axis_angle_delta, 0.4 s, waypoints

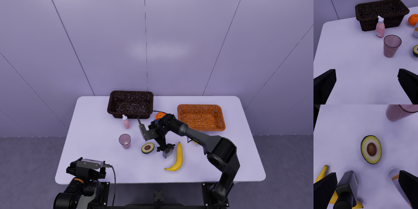R 236 6 153, -4 21 -98, 92 38 5, 100. L 103 299 219, 79 -2 -61, -12 -98 -13, 100. Camera -135 17 1057, 56 -2 -83, 0 -100 2

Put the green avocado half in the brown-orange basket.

right position: 0.8 2.5 -3.0; rotation: -0.43 0.08 0.90 10.2
